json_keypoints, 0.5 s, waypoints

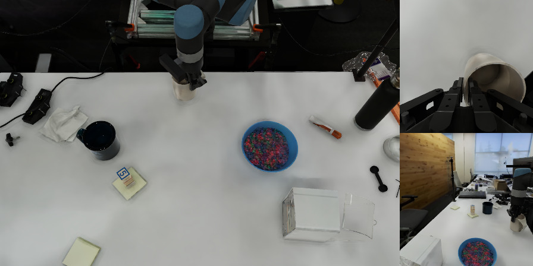R 305 -9 117, 0 0 -100, -77 -64 0, 7. Camera 964 19 1060, -45 0 -89, 0 100 0
{"arm": {"points": [305.8, -9.6, 236.9, 316.0, -0.2, 117.0, 294.9, -17.7, 116.9]}}

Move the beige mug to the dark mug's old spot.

{"arm": {"points": [432.7, -112.0, 244.3, 440.4, -105.2, 124.3, 425.0, -118.0, 124.2]}}
